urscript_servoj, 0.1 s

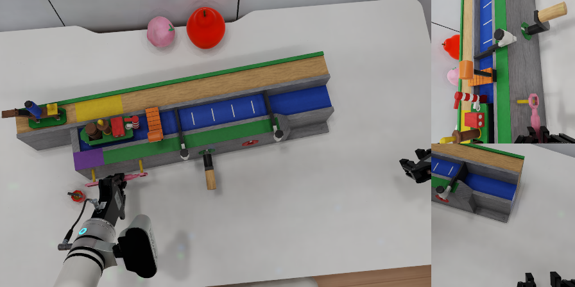R joints 6 53 -108 -120 70 61 14, 291 -315 171, 32 14 -94, 41 -91 0, 28. L joints 25 -115 116 112 169 39 256, 330 211 91, 71 -14 -69, -71 -7 -70, 10. Camera 165 48 932, 25 -3 -97, -12 -99 0
servoj([0.1125, 0.9305, -1.8853, -2.0859, 1.2136, 1.0695, 0.2509]) # right
rq_move(140) # right
servoj([0.4345, -1.9987, 2.0163, 1.9630, 2.9554, 0.6767, 4.4736]) # left
rq_move(212) # left

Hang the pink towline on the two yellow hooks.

rq_move(142) # right
servoj([0.4122, -2.0022, 2.0056, 1.9478, 2.9520, 0.6816, 4.4709]) # left
rq_move(255) # left
